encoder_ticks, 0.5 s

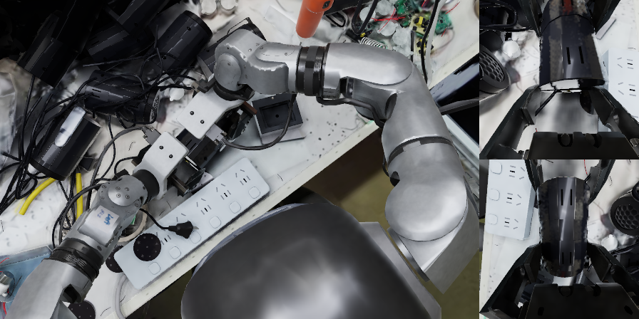R joints -61 -36 63 16 5 21 63, 275 -46 56, -11 36 -93, 95 30 0, 68. L joints -57 53 -86 5 -49 9 -15, 256 29 25, 18 -68 -71, -96 -27 1, 71. Camera 101 14 761, 14 -9 -99, -53 -85 0
1351,1643,2767,2225,2105,2289,2764,68,1402,2651,1067,2101,1494,2150,1876,71

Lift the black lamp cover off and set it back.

1323,1600,2739,2149,2135,2350,2798,27,1402,2651,1067,2101,1494,2149,1877,68
